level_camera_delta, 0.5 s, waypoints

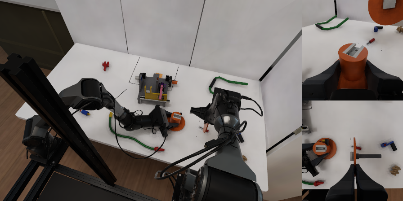R 227 627 350, 10 94 32, 95 0 -30, 3. L 113 773 429, 94 29 20, 21 0 -98, 48. Camera 799, 0 82 57, 100 0 0

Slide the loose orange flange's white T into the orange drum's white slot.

R499501500500501501497 L500476501500499498455
